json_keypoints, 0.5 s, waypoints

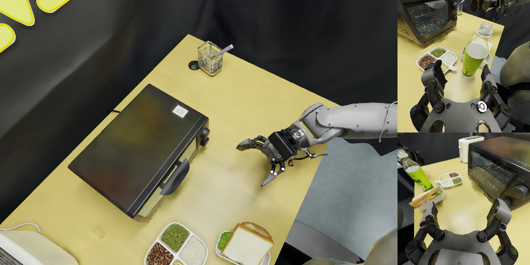R 314 -156 166, 45 86 -24, 88 -47 -1, 119. L 195 202 146, 45 -86 -25, -86 -49 13, 83. Camera 327 67 765, 25 -36 -90, -83 -56 0
{"right": {"points": [259.5, -258.8, 194.8, 252.6, -123.2, 166.9, 375.3, -188.3, 165.8]}, "left": {"points": [141.1, 304.7, 175.9, 150.5, 176.4, 153.3, 239.5, 226.8, 139.5]}}

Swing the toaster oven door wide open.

{"right": {"points": [259.6, -258.9, 194.8, 251.9, -122.9, 167.0, 376.0, -188.7, 165.7]}, "left": {"points": [183.5, 343.5, 221.0, 231.2, 222.5, 206.7, 288.7, 295.7, 159.5]}}
